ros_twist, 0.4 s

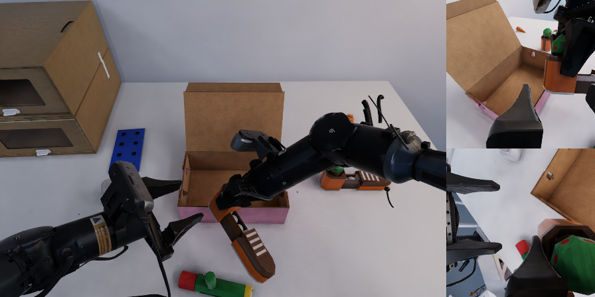R 263 20 139, -1 69 -73, 49 -63 -60, 46. L 242 102 168, 55 -76 -36, -83 -55 -11, 65. Camera 10 31 575, 65 1 -76, -1 -100 -1

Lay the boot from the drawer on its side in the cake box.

right_twist: {linear: {x: 0.000, y: 0.000, z: 0.000}, angular: {x: 0.00, y: 0.00, z: 0.00}}
right_gripper: {position: 0.033}
left_twist: {linear: {x: -0.017, y: -0.032, z: 0.008}, angular: {x: 0.00, y: -0.02, z: -0.09}}
left_gripper: {position: 0.066}
